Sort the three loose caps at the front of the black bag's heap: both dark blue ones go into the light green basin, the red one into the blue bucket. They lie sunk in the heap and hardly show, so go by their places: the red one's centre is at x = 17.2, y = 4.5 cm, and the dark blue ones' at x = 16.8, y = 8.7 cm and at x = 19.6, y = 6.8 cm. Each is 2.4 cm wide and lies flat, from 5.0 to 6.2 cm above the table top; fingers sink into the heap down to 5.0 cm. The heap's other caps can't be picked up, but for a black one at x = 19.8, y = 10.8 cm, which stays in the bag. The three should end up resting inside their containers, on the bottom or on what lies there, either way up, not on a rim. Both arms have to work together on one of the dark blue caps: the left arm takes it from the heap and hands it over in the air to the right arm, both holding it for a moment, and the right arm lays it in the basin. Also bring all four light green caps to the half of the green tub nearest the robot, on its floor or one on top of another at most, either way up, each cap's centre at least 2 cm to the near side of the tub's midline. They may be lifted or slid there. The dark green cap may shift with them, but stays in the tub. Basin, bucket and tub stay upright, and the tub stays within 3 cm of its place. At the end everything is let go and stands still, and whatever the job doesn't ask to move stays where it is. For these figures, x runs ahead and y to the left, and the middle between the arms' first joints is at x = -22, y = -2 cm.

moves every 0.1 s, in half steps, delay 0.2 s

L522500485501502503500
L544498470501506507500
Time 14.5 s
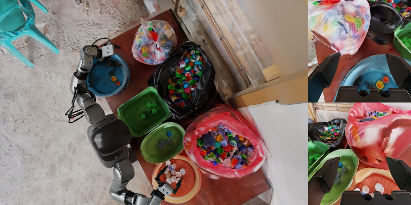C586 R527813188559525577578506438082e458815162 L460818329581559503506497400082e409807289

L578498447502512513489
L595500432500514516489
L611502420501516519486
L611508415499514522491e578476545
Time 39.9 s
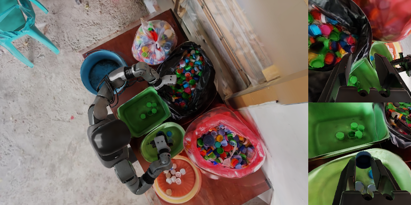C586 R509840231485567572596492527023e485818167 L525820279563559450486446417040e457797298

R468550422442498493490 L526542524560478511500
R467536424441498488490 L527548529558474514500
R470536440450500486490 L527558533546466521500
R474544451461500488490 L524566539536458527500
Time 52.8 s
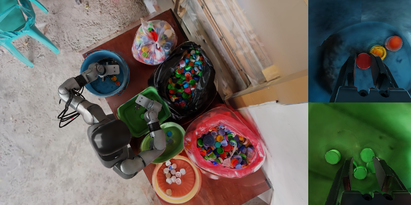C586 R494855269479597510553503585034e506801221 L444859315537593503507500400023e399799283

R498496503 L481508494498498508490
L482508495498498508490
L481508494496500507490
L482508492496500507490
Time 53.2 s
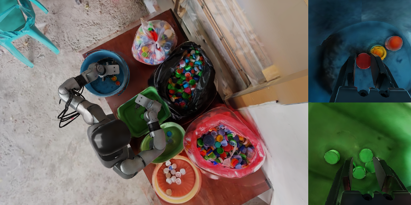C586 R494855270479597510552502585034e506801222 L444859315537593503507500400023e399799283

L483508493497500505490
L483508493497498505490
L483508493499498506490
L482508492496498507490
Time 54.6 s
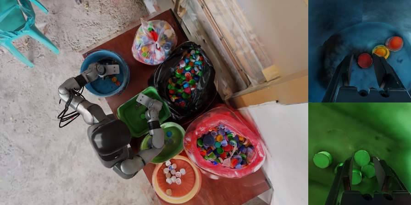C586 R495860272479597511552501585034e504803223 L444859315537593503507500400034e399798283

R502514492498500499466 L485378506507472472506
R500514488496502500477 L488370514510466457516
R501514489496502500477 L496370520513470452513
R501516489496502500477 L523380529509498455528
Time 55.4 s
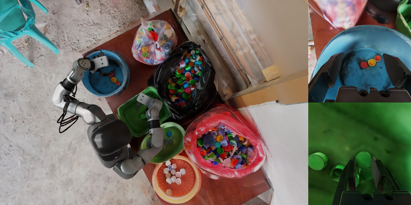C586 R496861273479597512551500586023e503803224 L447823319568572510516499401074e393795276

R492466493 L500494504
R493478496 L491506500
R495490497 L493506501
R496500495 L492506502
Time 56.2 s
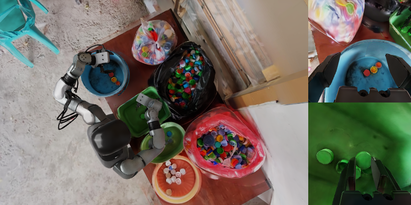C586 R496856272481598511552500585023e505801223 L451818321573568505507500400081e396793280

L491506500
L491504500
L493504501
L493504501
L493506501
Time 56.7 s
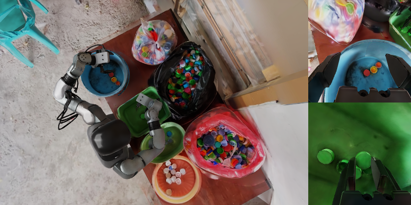C586 R496856271481598511552501585023e505801222 L451818321573568505507500400081e396793280

L493506501
R480500487 L492506502
R462498474 L490506501
R429496454 L491506500
R408494440 L493504501
R415508443 L493504501
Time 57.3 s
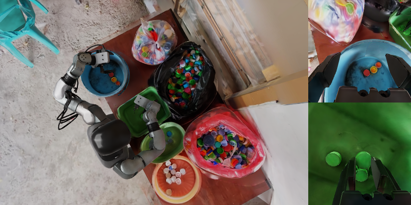C586 R491856268479597510552502585023e506803221 L451818321573568505506500400081e396793280

R433524456 L492506502
R465536476 L492506502
R484536491 L492506502
R499524502502498497514 L493504501
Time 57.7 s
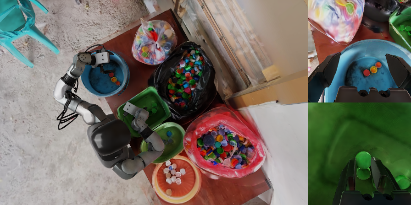C586 R477858259478597509552504585023e504807218 L451818321573568505507500400081e396793280

R501512503502500497512 L493504501
R501506503501500498510 L494504499
R502506501 L494504499
R502506501 L493504501
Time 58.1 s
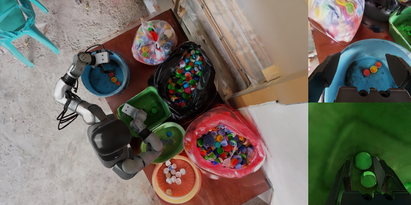C586 R476861258479597509552503585033e503810217 L451818321573568505507500400081e396793280

R503506499 L493504501
R502506501 L493504501
R502506501 L495504502
R503504499 L493504501
R503506499 L493504501
R502506501 L494504499
R502504501 L493504501
R503504499 L493504501
R503506499 L493504501
R502506501 L493504501
R503484499 L493504501
R505464498501498498500 L496502500
R528460490503484499500
R550470480502472501500
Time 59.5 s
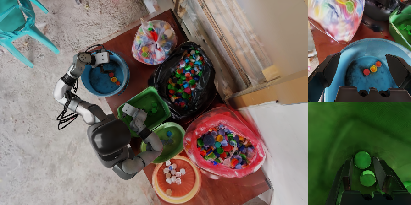C586 R477860258480598510553502585034e504809217 L451818321573569504507499400081e395793280

R551486478501470503500 L496502503
R533492486503472504500 L496502503
R512496495503482504500
R507498499500492500500
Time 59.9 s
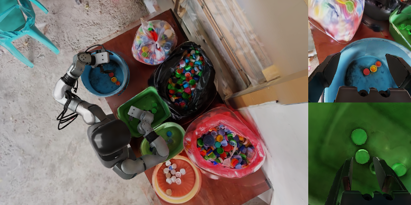C586 R486855255480598508542501591034e510803213 L450819321572569504507499400081e395793280

hold
hold
hold
hold
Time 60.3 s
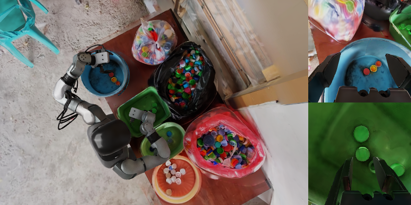C586 R487855255479597507536501593034e511802211 L450819321572569504507499400081e395793280

R499522502
R499540502
R500548500
R504542500
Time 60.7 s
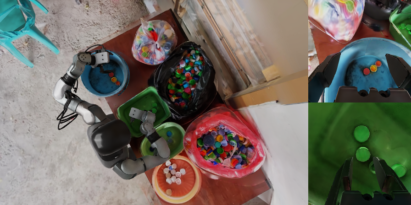C586 R486857255478597506536502593034e511803211 L450819321572569504507499400081e395793280

R504524500501500498466
R503510502501500498466
R501510494498502499477
R499510493497502501477
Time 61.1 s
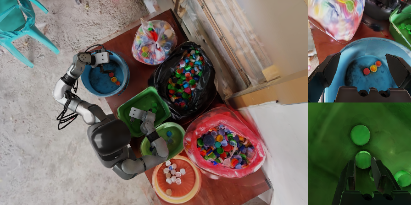C586 R486861256478597508536500593024e510805211 L450819321572569504507499400081e395793280

R498508492497502501477
R499510493
R498494492
R497478489
R496466491
R492460498
R494476499
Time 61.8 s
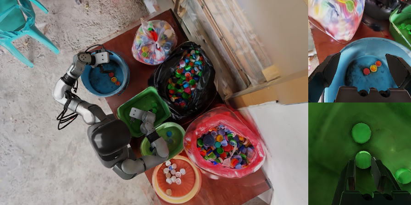C586 R487860255479598507537501593024e510805211 L450819321572569504507499400081e395793280

R497488498
hold
hold
hold
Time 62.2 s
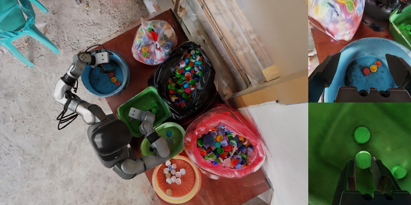C586 R486856255479597507537501593024e511803212 L450819321572569504507499400081e395793280

hold
hold
hold
hold
R479508488
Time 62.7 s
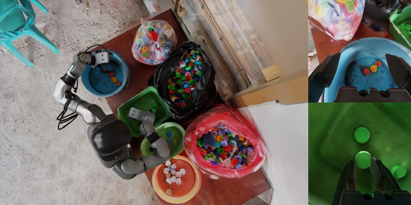C586 R486856255479597507537501593024e511803211 L450819321572569504507499400081e395793280

R459514475
R466532479
R483542489
R498534499501498498514
R502518501501498498512
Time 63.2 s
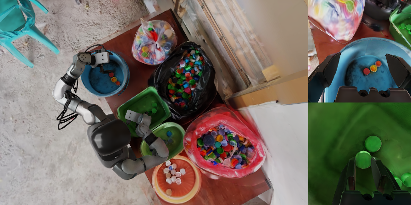C586 R481858251477597506537503593024e510805211 L450819321572569504507499400081e395793280

R502506501501498498510
R500504500
R500504500
R500504500
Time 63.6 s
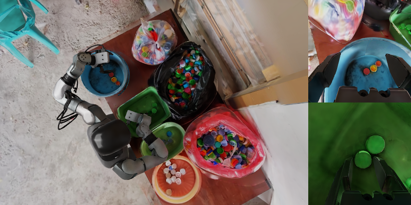C586 R481861251478597506537503593034e509807210 L450819321572569504507499400081e395793280

R500504500
R500504500
R500504500
R500504500
R500504500
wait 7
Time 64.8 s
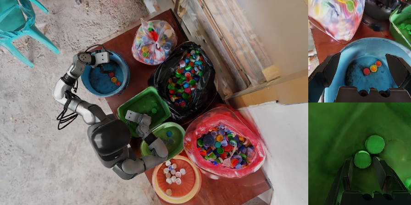C586 R481861251478597507537502593034e509807210 L450819321572569504507499400081e395793280

R503478502500506500500
R509454505500510500500
R521452523504530505500
R536466538505548507500
R547484547507560508500
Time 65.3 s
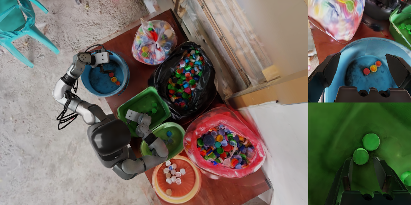C586 R483858253480598509541500591034e509806211 L450819321572569504507499400081e395793280

R556492552507564508500
R556494552508566507500
R558494553508566507500
R555492549508562507500
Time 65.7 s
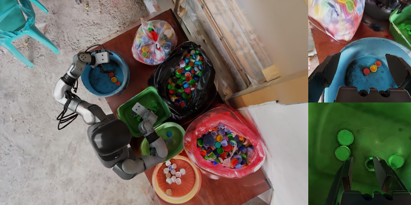C586 R490856260480596518568500573034e508807212 L450819321572569504507499400081e395793280

R554494546507560508500
R546494537506550506500
R536496529504540505500
R524494515503522502500
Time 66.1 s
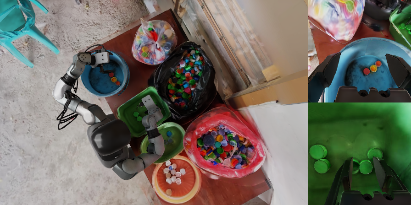C586 R498856268485595528589501545034e505809215 L450819321572569504507499400081e395793280

R513494510502510501500
R506494506
R505494503
R502492505
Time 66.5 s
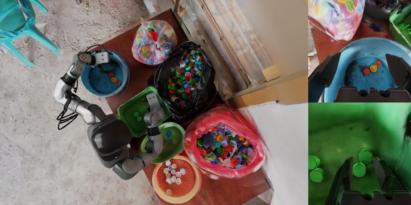C586 R501856270487594530595503532034e503810217 L450819321572569504507499400081e395793280

R502492505
R502492505
R502492505
R501492507
R501492507
R502492505
R503494504
R501494503
R503512506
R507532508
R509540505
R507536504
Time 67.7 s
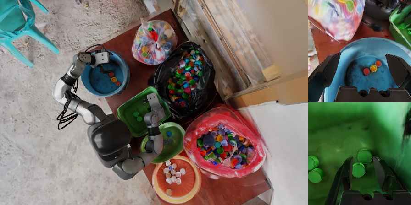C586 R502857271487594531595503532034e503810217 L450819321572569504507499400081e395793280

R503518504501500498465
R501510498498500499465
R496510491496502503477
R496510491496500503477
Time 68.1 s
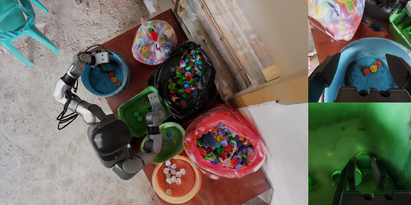C586 R503861273488594533595501532024e501811218 L450819321572569504507499400081e395793280

R496510491496500503477
R496510491
R494494490
R492478489
R491468491
R491462500
R493474501
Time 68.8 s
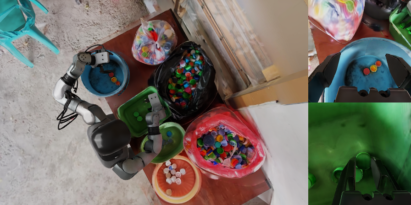C586 R503860271489594531595501531024e502811217 L450819321572569504507499400081e395793280

R494486499
R495494502
R496494503
R497496501
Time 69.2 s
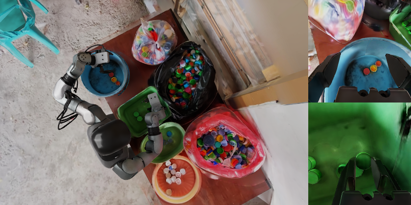C586 R503856271489594531595501531024e503810217 L450819321572569504507499400081e395793280

R496496503
R497496501
R497496501
R496496503
R496496503
R496496503
R496496503
R496496503
R476494498500490500490
R456494494500480500490
R422494489500462500490
R400496483499452502490
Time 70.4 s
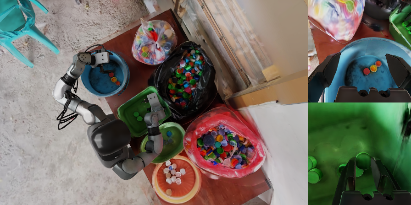C586 R502856271488594531594501534024e503810217 L450819321572569504507499400081e395793280

R386496478499444502490
R378496476499442502490
R394512477499450502490
R412526481499458502490
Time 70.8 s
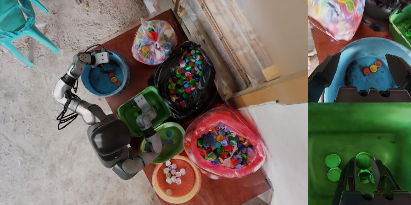C586 R486855268481594527582500558024e502811218 L450819321572569504507499400081e395793280

R449536488499476502490
R475538495500488500490
R494526499500498500514
R497512501500498500512
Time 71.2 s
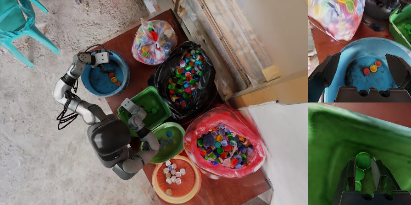C586 R472859265474594521567502574024e499813219 L450819321572569504507499400081e395793280

R498504499500498500510
R501504498
R501504498
R501504498
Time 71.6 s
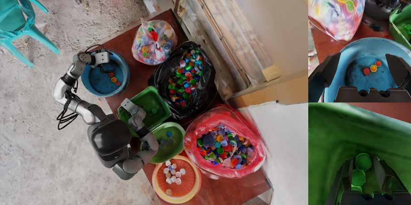C586 R472861266473594521566502575034e498814218 L450819321572569504507499400081e395793280

R502504497
R502504497
R502504497
R502504497
R502504497
R502504497
R501504498
R502504497
R501502498
R506478497499500497500
R512454495497496496500
R539452496495478488500
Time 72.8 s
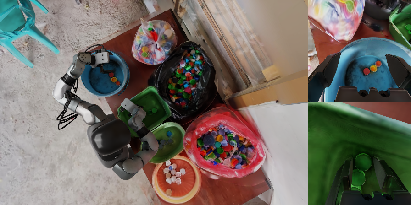C586 R472861266474594521566502575034e499813219 L450819321572569504507499400081e395793280

R560468495489464483500
R582488488486454476500
R587498487482450474500
R587500487484450475500
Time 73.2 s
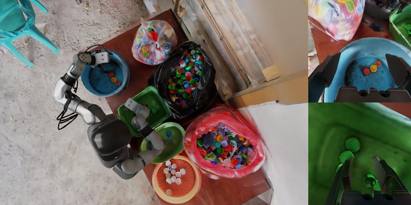C586 R482855265483597515556497583034e504805220 L450819321572569504507499400081e395793280

R586500489484450475500
R571500491488462480500
R557496497492470482500
R530496500496484491500
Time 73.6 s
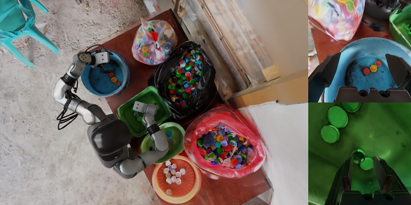C586 R497855262495600502530500595034e509797220 L450819321572569504507499400081e395793280

R516494504498492495500
R506494506
R505492507
R503492506
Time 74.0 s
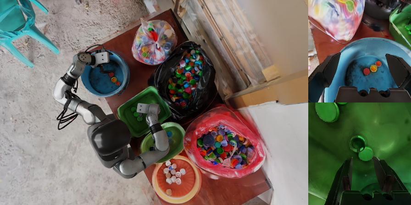C586 R502856262500600498520502598034e510795220 L450819321572569504507499400081e395793280

R502492508
R502492508
R503492506
R503492506
R503492506
R503492506
R503492506
R503492506
R502492505
R500494504
R500496504
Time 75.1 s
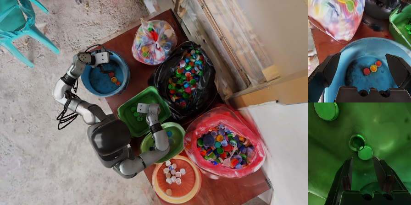C586 R503856262501600498520502598034e510795220 L450819321572569504507499400081e395793280

hold
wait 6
R503520502
R508538507
R507548504
